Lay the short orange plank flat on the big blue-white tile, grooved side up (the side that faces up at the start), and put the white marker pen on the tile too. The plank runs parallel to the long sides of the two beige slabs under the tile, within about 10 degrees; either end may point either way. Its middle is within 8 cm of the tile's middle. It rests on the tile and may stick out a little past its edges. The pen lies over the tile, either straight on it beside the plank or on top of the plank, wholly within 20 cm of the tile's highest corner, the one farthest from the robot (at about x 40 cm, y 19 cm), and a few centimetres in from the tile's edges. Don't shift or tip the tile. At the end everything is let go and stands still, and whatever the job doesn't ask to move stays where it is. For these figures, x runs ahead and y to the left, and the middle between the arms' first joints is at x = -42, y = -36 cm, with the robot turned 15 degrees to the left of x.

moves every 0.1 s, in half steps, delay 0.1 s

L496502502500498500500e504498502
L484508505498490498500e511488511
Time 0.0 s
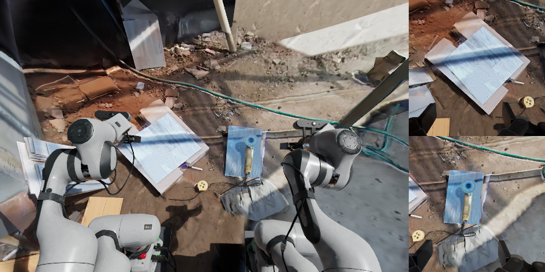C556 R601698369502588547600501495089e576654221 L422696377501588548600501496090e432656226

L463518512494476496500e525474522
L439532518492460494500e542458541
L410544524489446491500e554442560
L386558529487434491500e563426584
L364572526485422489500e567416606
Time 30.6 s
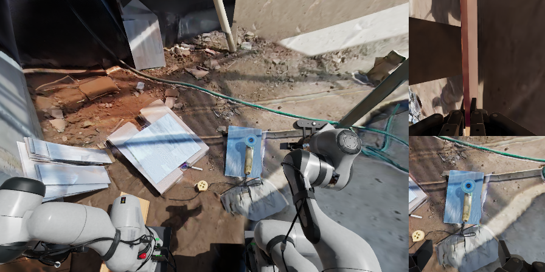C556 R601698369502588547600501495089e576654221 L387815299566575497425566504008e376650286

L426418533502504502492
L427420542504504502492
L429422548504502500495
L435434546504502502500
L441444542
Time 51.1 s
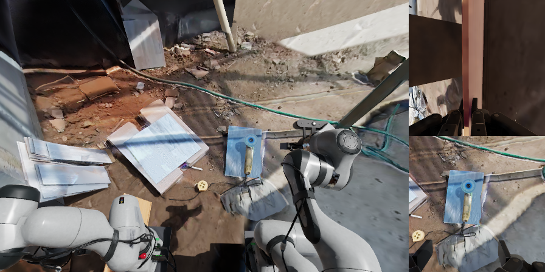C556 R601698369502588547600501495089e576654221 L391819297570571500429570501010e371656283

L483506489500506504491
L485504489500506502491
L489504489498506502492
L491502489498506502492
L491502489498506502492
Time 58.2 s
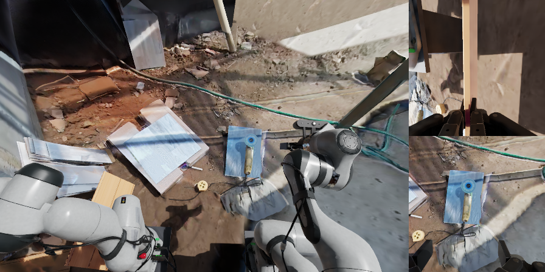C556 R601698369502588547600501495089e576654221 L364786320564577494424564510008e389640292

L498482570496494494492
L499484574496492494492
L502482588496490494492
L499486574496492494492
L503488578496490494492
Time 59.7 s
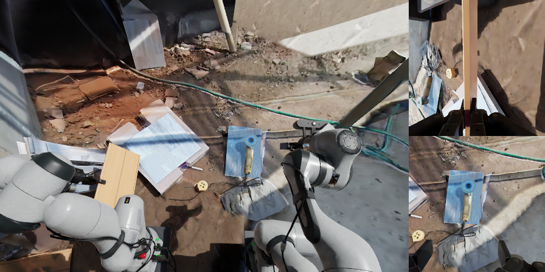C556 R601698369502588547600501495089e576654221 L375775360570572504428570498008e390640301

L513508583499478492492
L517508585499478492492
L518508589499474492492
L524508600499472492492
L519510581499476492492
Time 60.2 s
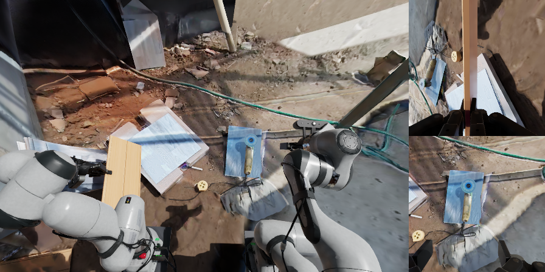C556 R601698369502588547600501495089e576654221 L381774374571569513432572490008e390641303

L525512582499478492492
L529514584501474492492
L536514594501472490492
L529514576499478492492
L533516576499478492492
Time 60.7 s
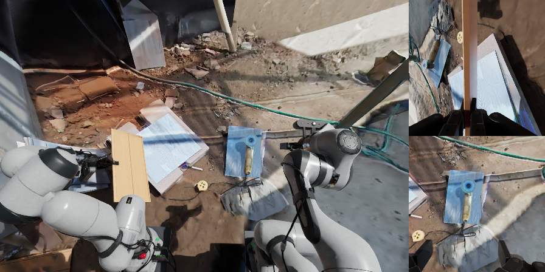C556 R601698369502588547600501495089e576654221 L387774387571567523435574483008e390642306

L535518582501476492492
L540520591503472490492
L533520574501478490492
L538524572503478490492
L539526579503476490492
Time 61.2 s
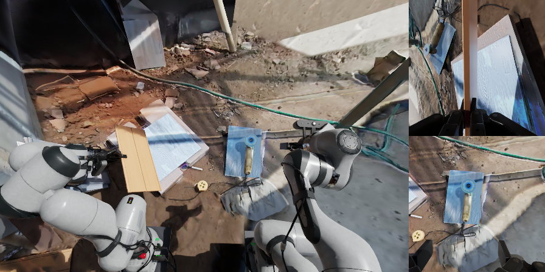C556 R601698369502588547600501495089e576654221 L396776399569565532439576478008e389643309

L547528587505474490492
L538522572504480492492
L542524573506482492492
L543526577508480493492
L551530585509478491492
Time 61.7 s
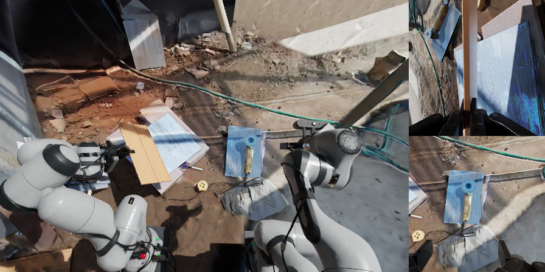C556 R601698369502588547600501495089e576654221 L404780409566563541443578472008e387646313

L542526571509484491492
L546526573509484491492
L543526581511482491492
L548526593511478491492
L539518585509482491492
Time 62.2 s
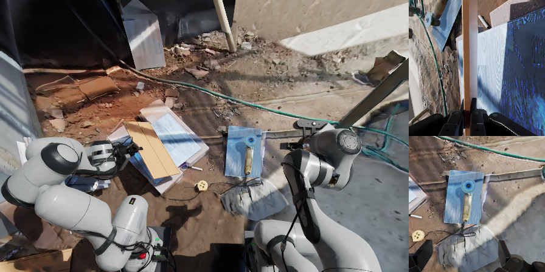C556 R601698369502588547600501495089e576654221 L414786418563561549447579470008e383652318

L541520589511482491492
L540524595511480489492
L544528601513478489492
L538536593511480489492
L529544582509484489492
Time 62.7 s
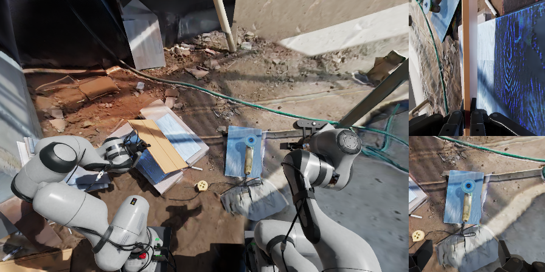C556 R601698369502588547600501495089e576654221 L424791427559559555449580468008e377661324

L514544571507488488492
L502540562507488488492
L495532554505488490492
L493526548504490492492
L491516544504490492492
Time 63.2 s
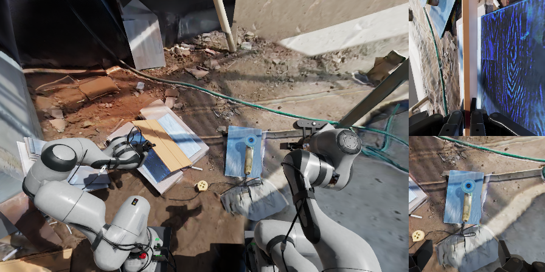C556 R601698369502588547600501495089e576654221 L428800432558557558452582469008e372673329

L492508540502492492492
L492502538502492494492
L492500536502492494492
L494500536502492494514
L496500536502492494512
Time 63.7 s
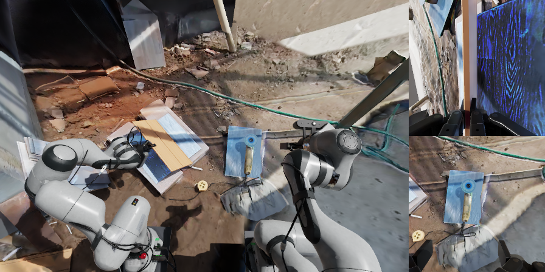C556 R601698369502588547600501495089e576654221 L428802434558556559452582469008e371676330

L494508534502492494526
L490516531502492494518
L484536527502492494523
L479554523502492492512
L475570522502492492514
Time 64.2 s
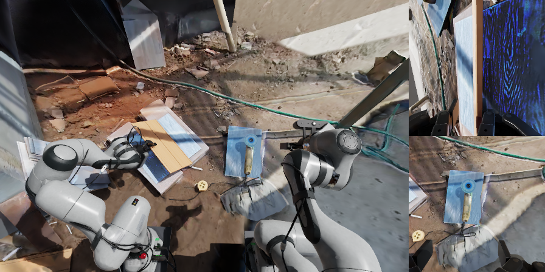C556 R601698369502588547600501495089e576654221 L427804434558557559451582469039e371678331

L477578523502492492506
L480578525503494490505
L484576527505494490500
L490566529505496490500
L494556532504496492500
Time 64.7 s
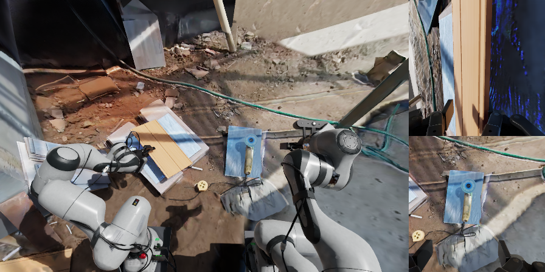C556 R601698369502588547600501495089e576654221 L423817432557557559452581467049e368686333

L496542530504496492500
L496532526504496492500
L489520515504498492500
L482514507504498492500
L468508494502498492500
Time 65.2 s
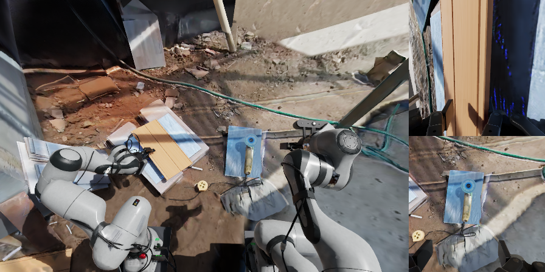C556 R601698369502588547600501495089e576654221 L422823432557557560452582468049e367692334

L459504483502496492500
L452492473502496492500e469500452
L448478465503496490500
L456442459501496490500
L463412454499498490500
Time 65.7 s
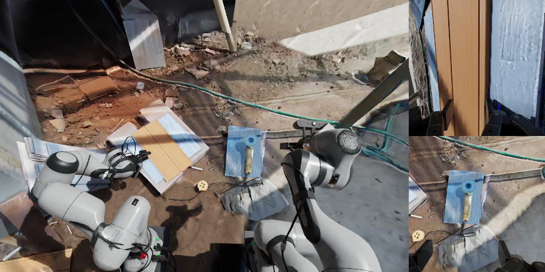C556 R601698369502588547600501495089e576654221 L413825428556556561452582469049e365691330

L481378457497500492492
L494352464497500492492
L508350470496502494490
L514360473494502494500
L511406477494500494500
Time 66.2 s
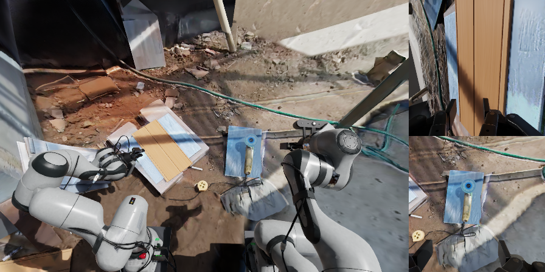C556 R601698369502588547600501495089e576654221 L409805424556554562453583470040e366675321

L507446482494500494500
L503474490496498494500
L502486500499498492500
L500488506501496490500
L498488508501496490500
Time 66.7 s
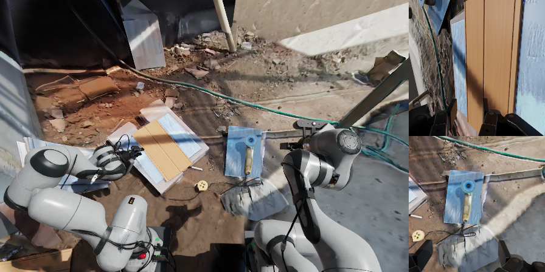C556 R601698369502588547600501495089e576654221 L411797420557557560451582469039e371664318

L497488510501496490500
L497488510501496490500
L497488510501496490500
L497488510501496490500
L497488510501496490500
L497490510501496492500
L499494508
L504498506
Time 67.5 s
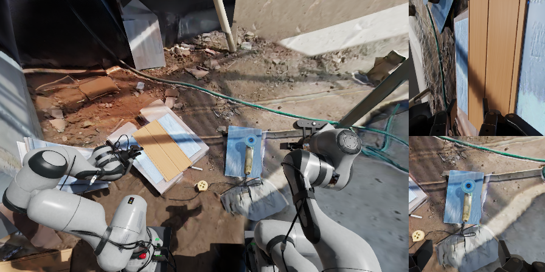C556 R601698369502588547600501495089e576654221 L410795421557555561455583468039e371664317

L506502504
L508504504
L506504504
L506504504
L506504504
L506504504
L506504504
L504504504
L500504504
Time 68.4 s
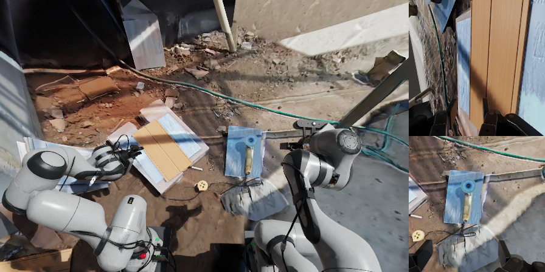C556 R601698369502588547600501495089e576654221 L410795421558554561456584468039e370664316

L496504504
L494502504
L494502504
L496502506
L498502504
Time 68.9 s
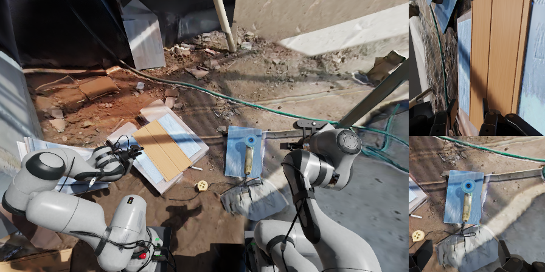C556 R601698369502588547600501495089e576654221 L411795421558553561456584468039e369665316

L498502504
L500502506500502504500e502500506
L506504506503508508500e505500510
L517506511509518513500e509502521
L533508514515530521500e512502531
L551512519524544528500e519504545
L569516522532556534500e526504558
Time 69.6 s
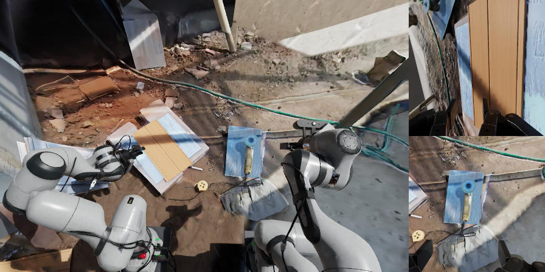C556 R601698369502588547600501495089e576654221 L413795421561554558449583477039e370666317

L581518523538568538500e534506568
L591524520543580543500e541506575
L599526516551590545500e549504579
L606528511557598546500e557504584
L612532505561608544500e565504586
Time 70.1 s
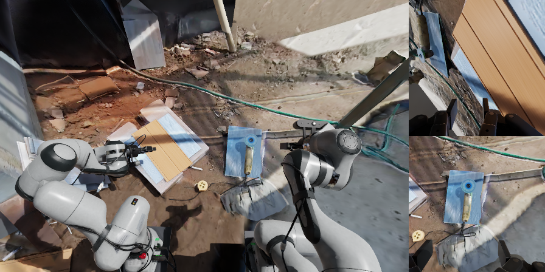C556 R601698369502588547600501495089e576654221 L431798423571558540430567526039e375667328

L616534497565616544500e573506587
L619538491570624540500e581506587
L619540483574632537500e589506586
L618544475574638533500e597506582
L612546471574644529500e605506577
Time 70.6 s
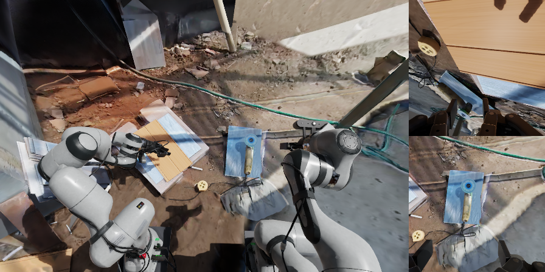C556 R601698369502588547600501495089e576654221 L455804420574567509467524591039e387668342

L604546466575650525500e612504571
L596546464573656521500e618504566
L586546463569660518500e623504558
L576546465563662514500e627504550
L566544470557664512500e630504542
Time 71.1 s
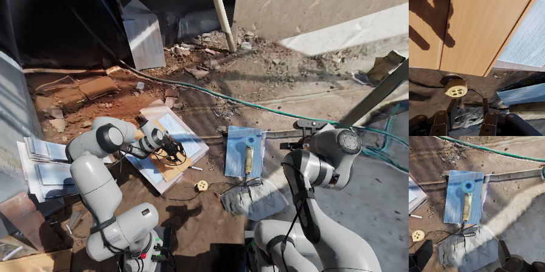C556 R601698369502588547600501495089e576654221 L476812412554581478560481577039e406670354

L558540476551664511500e630506532
L549536485545664511500e629506524
L545530493539662510500e627506516
L540524503533658512500e626506508
L537518512527652516500e622506502
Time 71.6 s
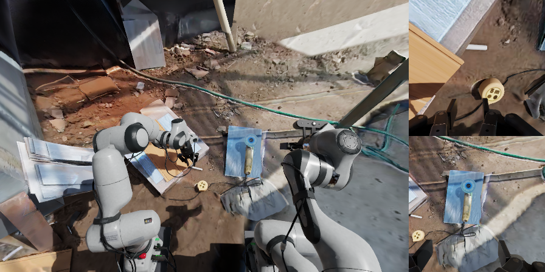C556 R601698369502588547600501495089e576654221 L489820405516593469595476478039e428671360

L537510520523646517500e617506495
L538504528519638519500e611504489
L538498534515630521500e605504485
L536492538513618521500e595504482
L536488540511608523500e587502479
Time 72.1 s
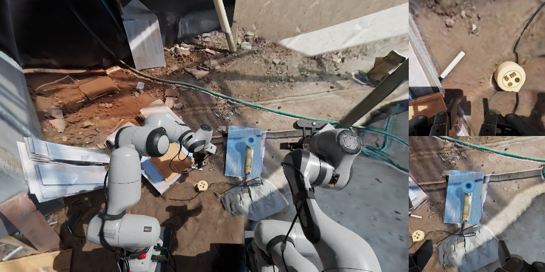C556 R601698369502588547600501495089e576654221 L498823406484597484541492409039e447673360

L534486540509594523500e577502479
L532484538507582522500e567502478
L528482536507568520500e557502482
L520484533505552516500e545500483
L512486529503536512500e533500486
